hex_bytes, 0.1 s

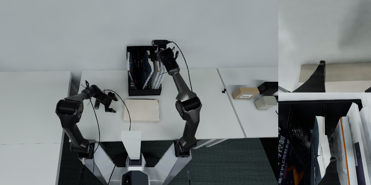R 128 661 652, -2 74 67, 100 0 3, 59. L -162 930 438, 49 87 -6, 8 3 100, 83. Camera 976, 1 86 51, 100 -1 0

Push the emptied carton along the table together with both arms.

79280F7828328267D66108008008008008008002DD
